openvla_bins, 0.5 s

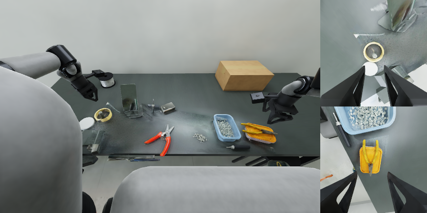R 472 41 532, 2 67 74, 26 -72 64, 67. L -336 -46 612, 12 58 80, 76 47 -45, 42. Base. Camera 561, -1 -69 -72

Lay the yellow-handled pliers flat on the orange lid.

126 131 127 125 127 129 194 128 128 128 128 128 128 120 128 128 128
